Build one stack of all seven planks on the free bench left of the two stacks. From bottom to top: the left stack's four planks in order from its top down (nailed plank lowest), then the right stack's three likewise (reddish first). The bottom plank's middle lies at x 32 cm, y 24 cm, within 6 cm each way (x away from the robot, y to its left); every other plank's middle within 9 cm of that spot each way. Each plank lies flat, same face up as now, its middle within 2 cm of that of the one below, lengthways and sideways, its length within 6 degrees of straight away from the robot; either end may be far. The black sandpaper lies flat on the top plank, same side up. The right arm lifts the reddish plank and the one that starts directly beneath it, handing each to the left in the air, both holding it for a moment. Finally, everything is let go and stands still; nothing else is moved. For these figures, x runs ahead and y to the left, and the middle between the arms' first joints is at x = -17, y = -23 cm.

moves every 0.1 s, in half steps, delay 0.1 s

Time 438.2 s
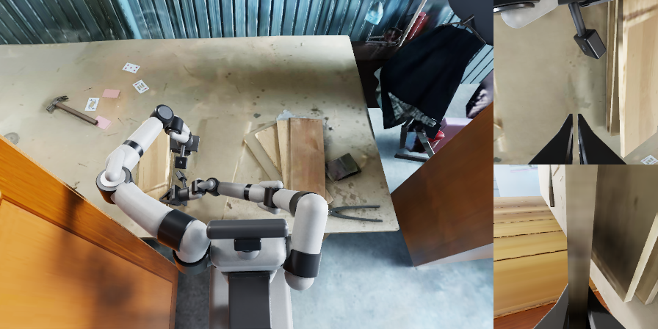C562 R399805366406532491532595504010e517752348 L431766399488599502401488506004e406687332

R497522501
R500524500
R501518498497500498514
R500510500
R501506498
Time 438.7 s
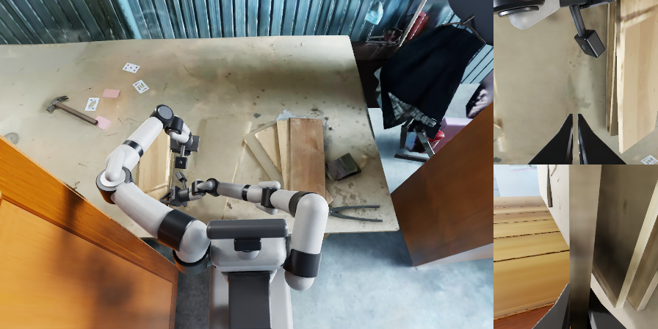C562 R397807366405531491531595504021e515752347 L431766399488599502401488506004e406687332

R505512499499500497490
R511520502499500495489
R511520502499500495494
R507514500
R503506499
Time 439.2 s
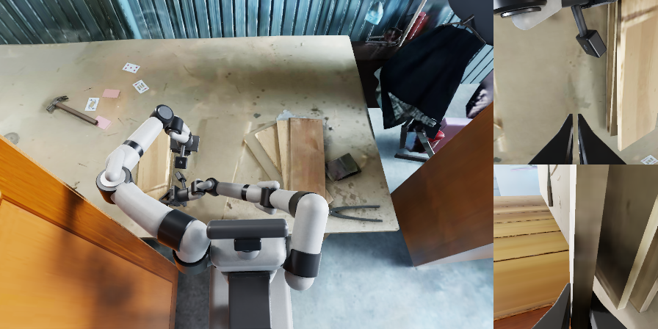C562 R398808366406532491532595504012e515752347 L431766399488599502401488506004e406687332

R503506499
R504506498500500500518
R504504498500500500518
R504504493509498489521
R500504484518496480513
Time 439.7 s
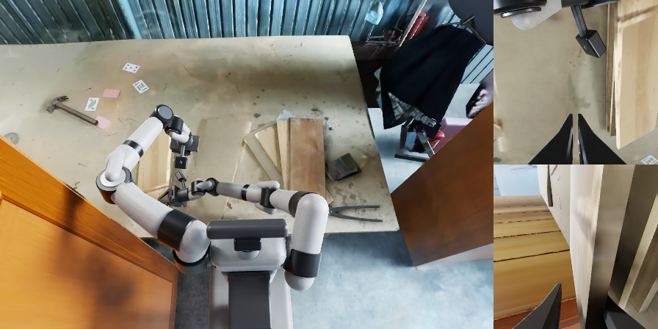C562 R398808365407534490534594505034e515751348 L431766399488599502401488506004e406687332

R498502480523494476518
R497498485525492477512
R496496484525492477518
R490490481524492479512
R491490479524492479518e475460511
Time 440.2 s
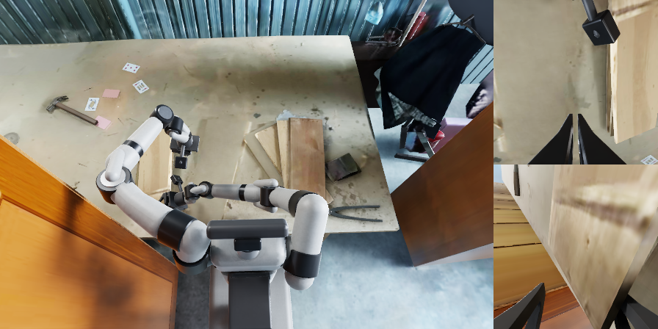C562 R399811361417556494553581525063e513748348 L431766399488599502401488506004e406687332

R490492481524492479512e470454513
R491490495514496487506
R494490506
R495502504
R491504499
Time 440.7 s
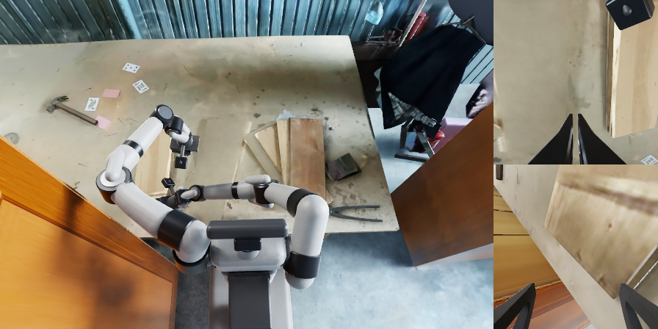C562 R397809357423563496558573536075e509742350 L431766399488599502401488506004e406687332

R490504501
R488506500e479480500
R507500500e499478509
R529494503500502500500
R538486515493514508500
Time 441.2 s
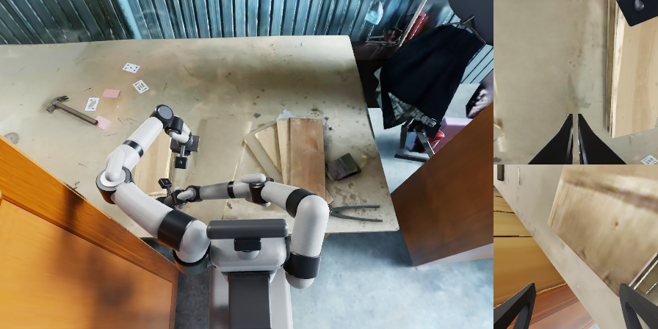C562 R394806355422562496557574536074e509741350 L431766399488599502401488506004e406687332

R541488526489526512500
R540488527487530515500
R539486525486532517500e558516503
R559488529487532515500e571512504
R578490533490528513500
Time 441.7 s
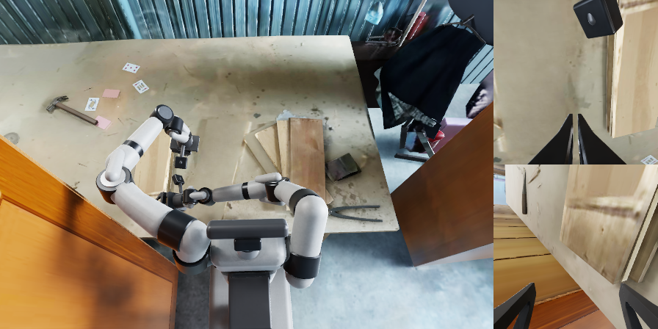C562 R403800360414550510551585515074e525743352 L431766399488599502401488506004e406687332

R614496554495526509500
R637498567497526505500
R650500572499528502500
R649500570501528503500
R647496566500526504500
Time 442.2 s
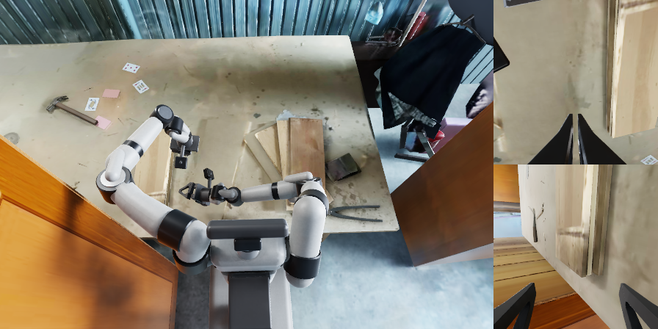C562 R433797373415545527547588502074e551741350 L431766399488599502401488506004e406687332

R648496567500526504500
R650496563499524502500e608466453
R649498553497522501500e601466445
R649504537497516498500
R650514519495510497500
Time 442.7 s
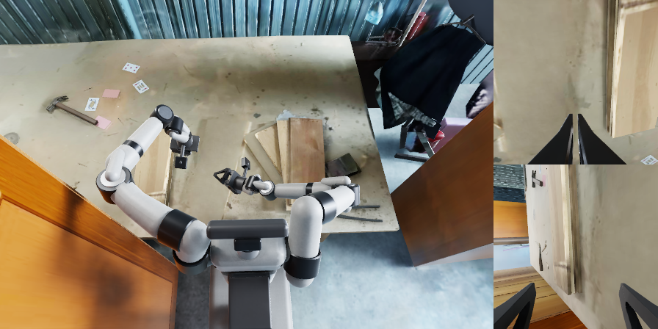C562 R468795387420542542544590494074e576730340 L431766399488599502401488506004e406687332

R655512515494504494500
R657508516496502491500e564440437
R655508511495500488500e554444439
R653516498494498487500
R656524486489494487500
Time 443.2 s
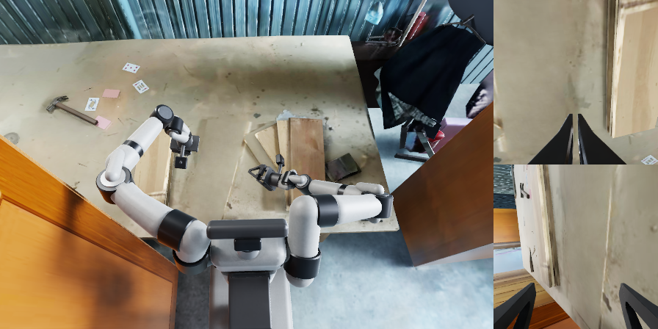C562 R504797388422549538549586489074e590716327 L431766399488599502401488506004e406687332

R663516501495496485500
R661508509497496485500
R654510501496496486500
R655512499494496487500
R655510499494496487500
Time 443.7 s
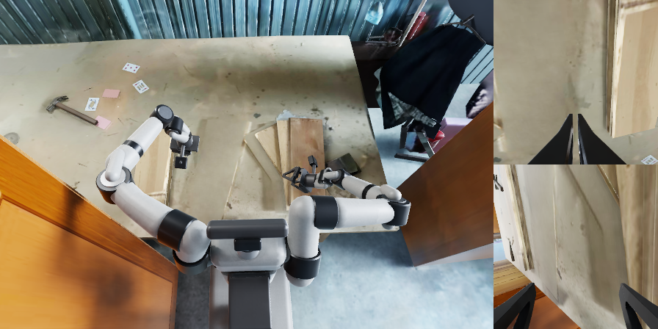C562 R542801387425560530559580487074e594707320 L431766399488599502401488506004e406687332

R654510501495496488496
R652510497494496487500
R635516494493496489500
R612524490491498492500
R558538492489502498500
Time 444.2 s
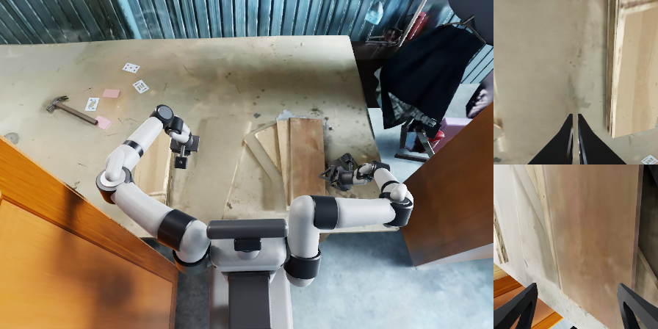C562 R580803387432569525568572485071e594707321 L431766399488599502401488506004e406687332

R519546495489506503500
R496542495491506504500
R496536495494506503500
R500518496
R501508498
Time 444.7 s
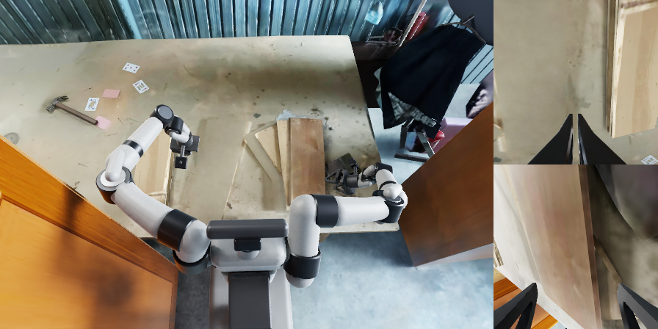C562 R582812387432569523566572478071e593713325 L431766399488599502401488506004e406687332

hold
hold
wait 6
R500510500
R498518499
R496524495
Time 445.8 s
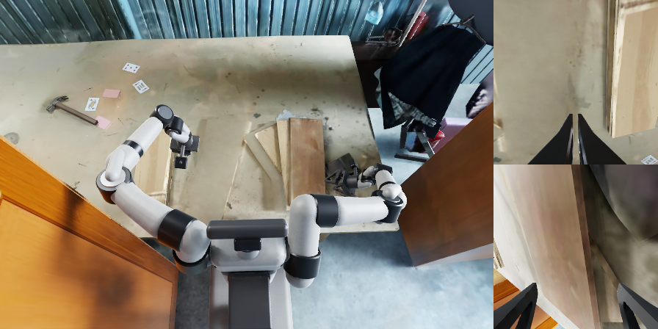C562 R582813387431569524565573477071e593715326 L431766399488599502401488506004e406687332

R495526497
R497520498
R493514496
R489506496
R486502492
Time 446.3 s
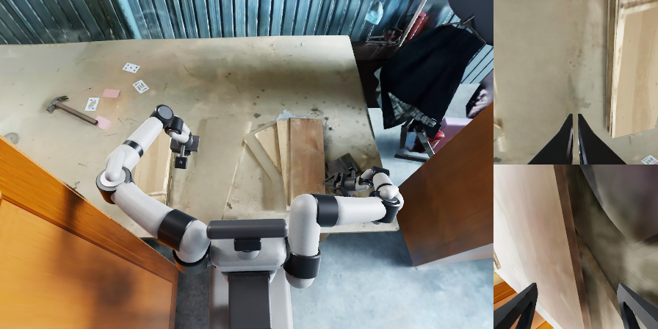C562 R580817386432569524565572477071e592717326 L431766399488599502401488506004e406687332

R481500489
R481500489
R472500484
R461500480
R454500476
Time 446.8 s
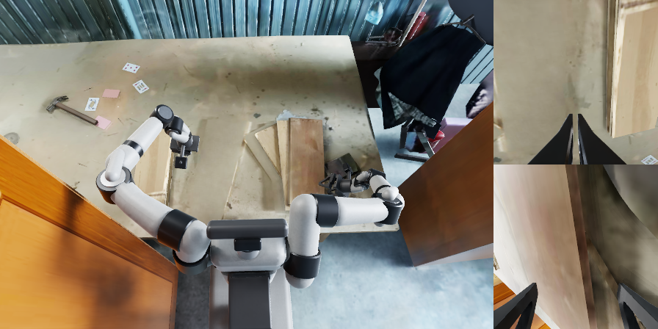C562 R576818384433570525566572477071e593715324 L431766399488599502401488506004e406687332

R449500476
R447498476
R446498478
R446498481
R445498480
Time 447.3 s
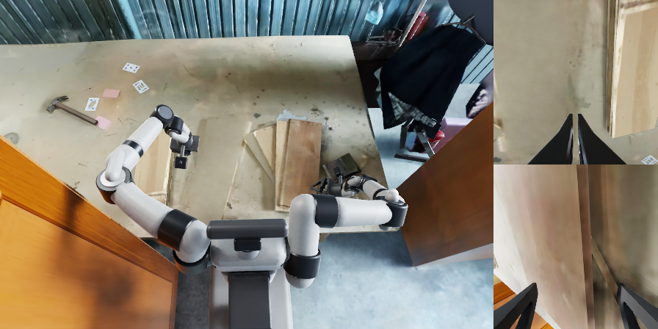C562 R565818379433570524566571477071e594712321 L431766399488599502401488506004e406687332

R445496483
R445496483
R453496485
R458496485
R487492495
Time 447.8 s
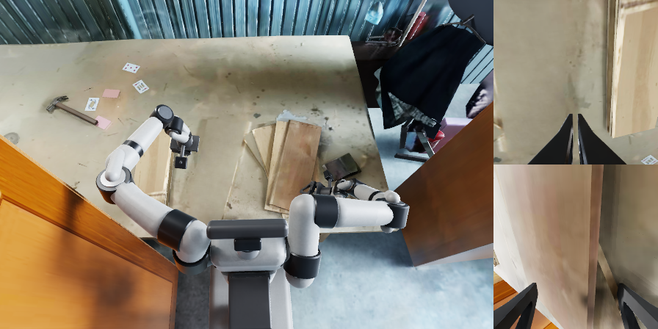C562 R554818376433570524566572477071e595711320 L431766399488599502401488506004e406687332

R509488501
R528480504501500505500
R536472509505500512500
R536464509512500523500
R536460502514500531500
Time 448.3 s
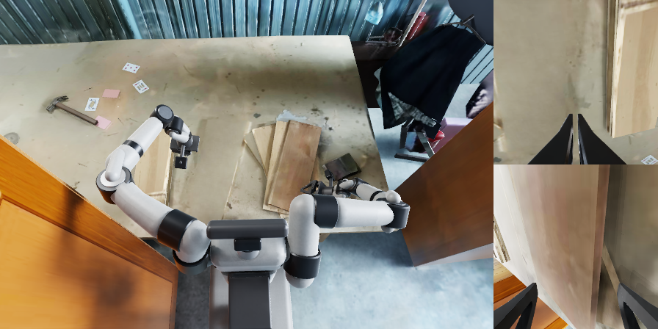C562 R557813378425561526557579480071e595711319 L431766399488599502401488506004e406687332

R531464495512500535500
R528470495511502534500
R524476546513520521500
R523482592513536510500
R523484629514548504500
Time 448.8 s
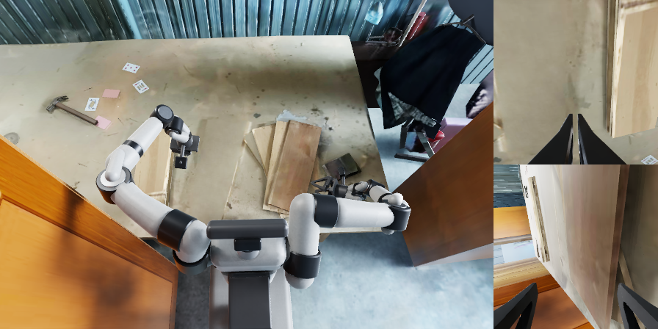C562 R564805384417539539536592484071e595713319 L431766399488599502401488506004e406687332

R517486643515554502500
R508508599506540501500
R503524555500522504500
R503540523497512505500
R500546507494506506500
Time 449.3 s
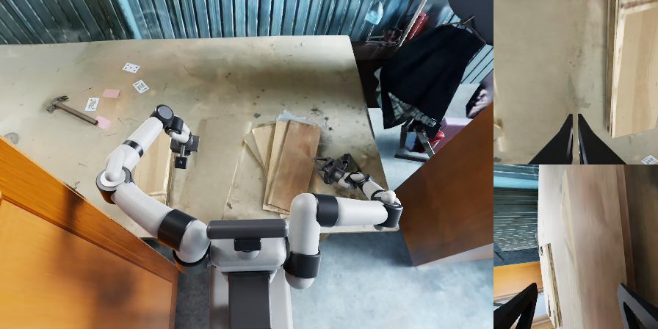C562 R569807410435534568527594479071e593721323 L431766399488599502401488506004e406687332

R496540500494504506500e496544500
R496532500494502506500e498540496
R494524490
R494518487
R499506495
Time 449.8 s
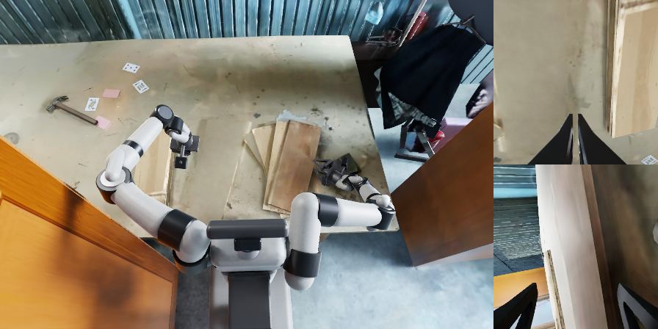C562 R568813410436533569522594476071e592728324 L431766399488599502401488506004e406687332

hold
R499502497
hold
hold
R498506503 L494500487503506511505
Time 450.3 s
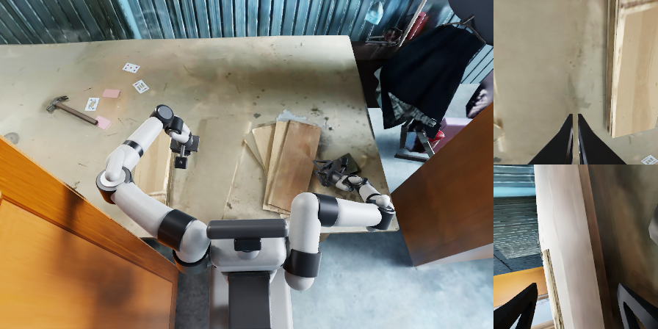C562 R568813410435534568523594475071e592728324 L431766399488599502401488506004e405686331

R497510510501502498500 L488502477509510521505
R492508518 L481504461515514534511
R488506525500504500500 L473500459520516541510
R485502526 L471500454521520544513
R481498526e496520500 L472500456521520544509
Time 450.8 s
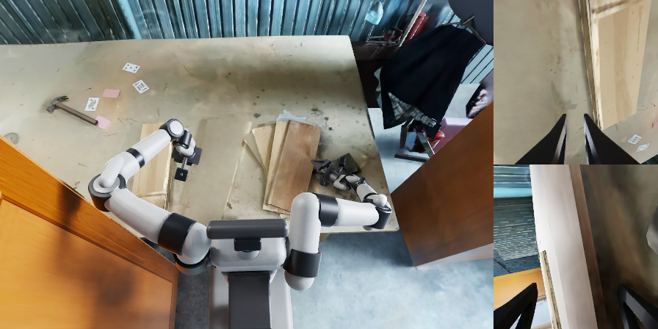C562 R566817412436536568524593473071e590731325 L427768390462591516410460515019e403683324

R483494529e497522498 L472498456521518544513
R477496524 L475498456521518544509
R473508510 L477498457522520545513
R480504511 L478498455521520544509
R493498508506500501489 L478498455520518541513
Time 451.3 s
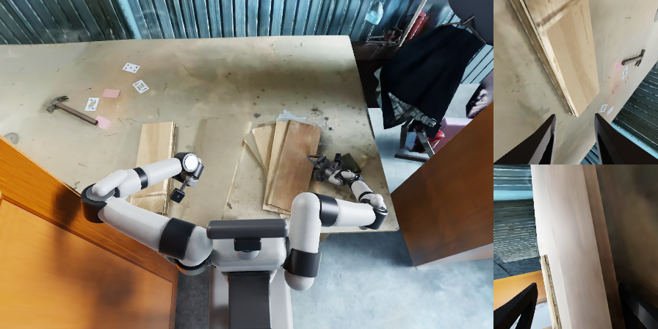C562 R561816418436535569523594474071e589734326 L420770377434565539437425518037e402681317

R502492504509500501489 L479498456522518542509
R504488500513500501479 L484500463518516533509e516488504
R504484500517500503484e509512480 L492500470513514526506e521484512
R503480499519498504476e510514478 L503486499511510513500
R505482496519498504484 L506488510507504504500
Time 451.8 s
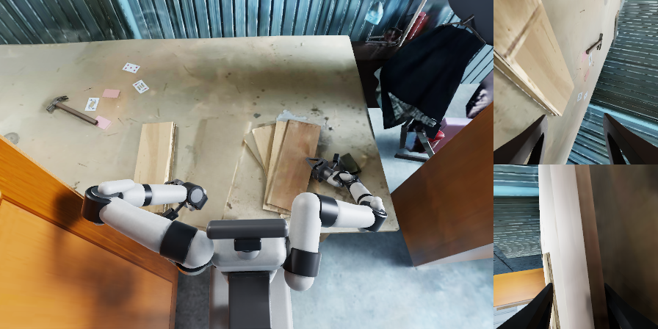C562 R561815417435528571523596483035e590736325 L415770368425540553461409514050e403680317

R505484496517500503478 L504494505
R504480500515500502486 L504496505
R503480502511500502488 L502496504e513486505
R505482503508500502494 L502496504e515484506
R504486505506500501489
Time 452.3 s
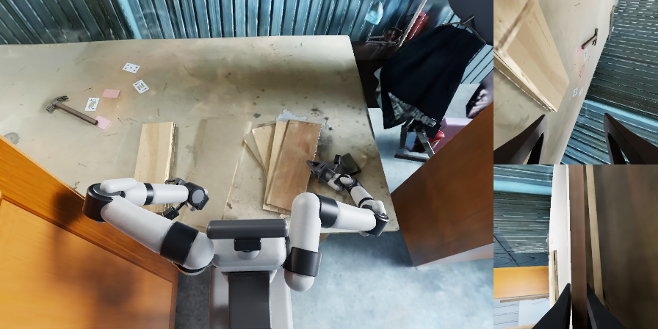C562 R561813416434521572522597491011e591737322 L417769369426539555461409513050e404679317

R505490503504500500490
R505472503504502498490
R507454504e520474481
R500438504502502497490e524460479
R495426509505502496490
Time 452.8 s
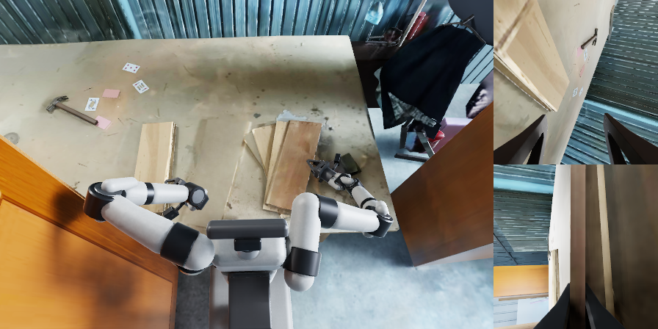C562 R561809415435524572525596490010e593733320 L416770369426540554461409513050e405678318

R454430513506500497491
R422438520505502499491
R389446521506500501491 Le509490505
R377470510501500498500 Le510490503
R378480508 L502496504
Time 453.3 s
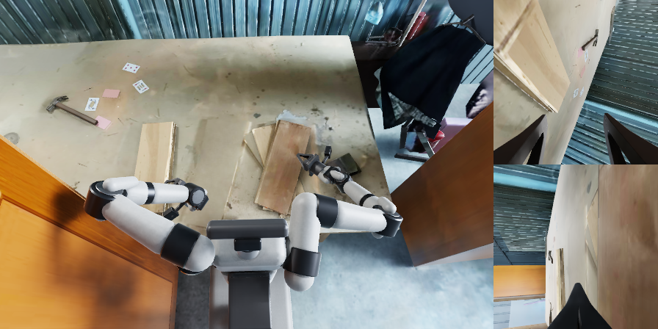C562 R542798417437526573529595492000e595727319 L416770368426540554461409513050e406677318

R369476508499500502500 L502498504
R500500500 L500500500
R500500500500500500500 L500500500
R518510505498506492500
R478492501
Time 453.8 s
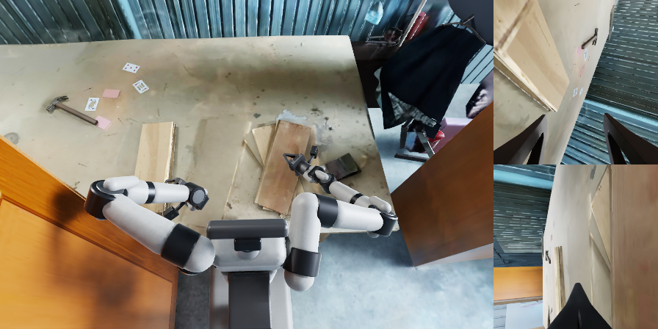C562 R532799417439529573532594489000e594730320 L416770369426540554461409513050e406677318

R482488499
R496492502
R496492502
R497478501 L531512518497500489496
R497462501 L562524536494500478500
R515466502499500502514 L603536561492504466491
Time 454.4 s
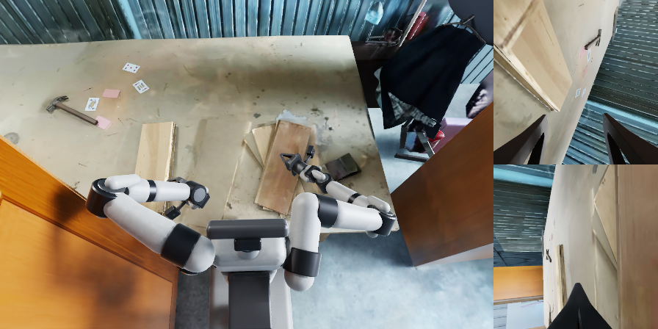C562 R527794417436526572529595491000e594730320 L422771373429545553454412514046e408678322

R540484502497502501511 L619550562487504458494
R558508499496502500525 L626552565486502455491e542524572
R568518502493502500516 L626552565486502455494e544528569
R573524501493502500525e506504490 L627548568488504456491
R570524499495502501518e506508490 L631550566486504455494
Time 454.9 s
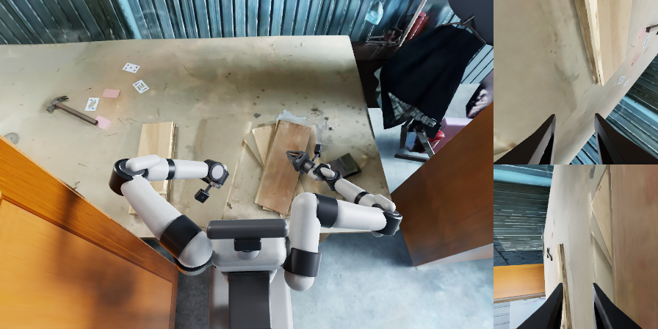C562 R540794417435529571529595487034e595726319 L453782391454574549425438523031e416686338

R567534492492502502526 L626556558484502456491
R565542487489500503518 L627554559485504454494
R557532498491502504519 L627554559485504454491
R546528504492504507511 L626552561486504455494
R516530500491504511506 L628552562488504456491
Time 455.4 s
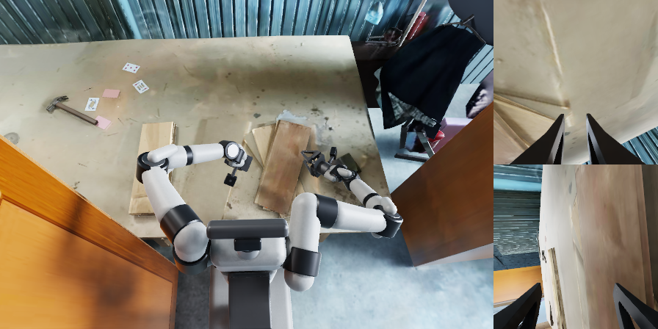C562 R556802416436534569527594479068e595728318 L484794409489591539407477529016e427701351

R501530498490506513500 L630552559485504457494
R494516499495504509500 L616554551489504464495
R499506502 L601556542490504469500
R502500504 L563562515492504482500
L531562502497502494500
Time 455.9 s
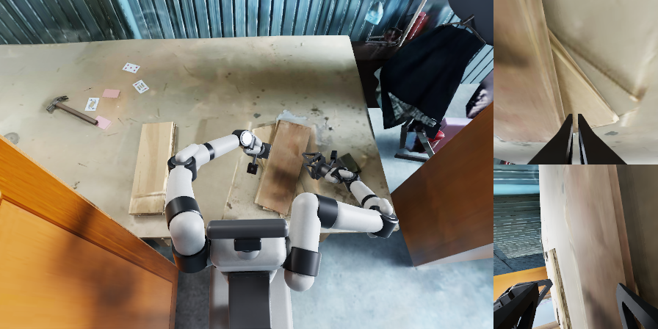C562 R556806416435533568523594476069e594731319 L509807423518593531405508531005e442717358

R503502502e501514491 L512554495
Re501516491 L503544499
R495506493 L503524499
R493506492 L503508499
hold
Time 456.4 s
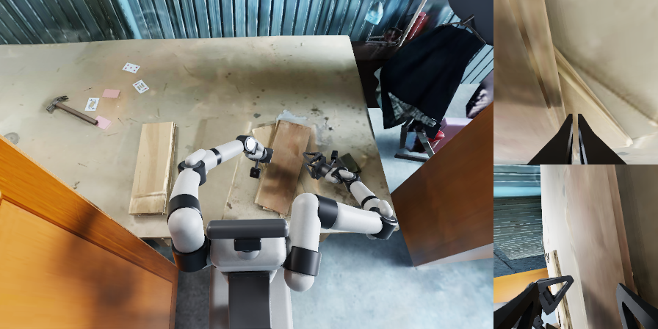C562 R556806416435532569522595476069e594733318 L510815422518594530405508531005e447724359

R502496504
hold
hold
hold
hold
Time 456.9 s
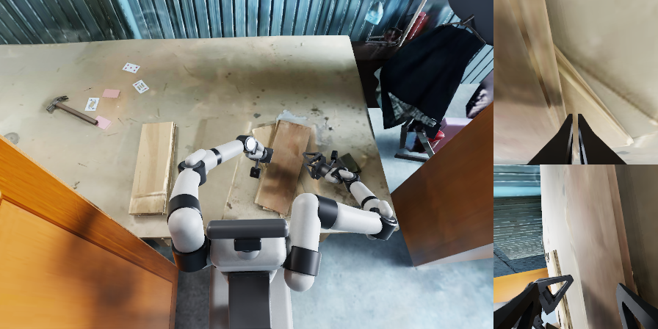C562 R556806416436532569522595476069e594733318 L510815422518593531405508531005e447724358

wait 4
R506502497 L495502488
R511504493 L490502478
R520506489498498499500 L478506462
R529506486 L469504457499500502500
R539508488500500496500 L472508465
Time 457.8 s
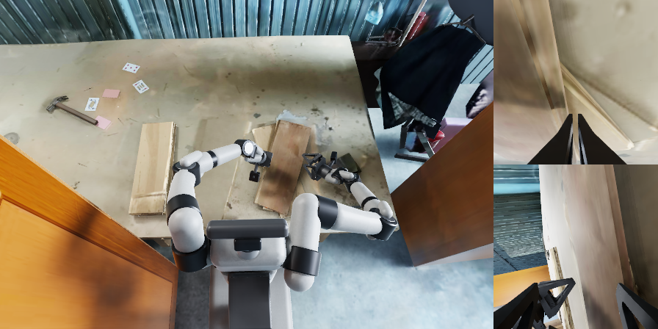C562 R556806414434533568521594475069e595733318 L509816417520593530406509532005e442724358

R535510488 L479510476
R526512487 L493518484
R522514490499500497500 L503526488
R517516494 L508522493
R514516499 L512518491
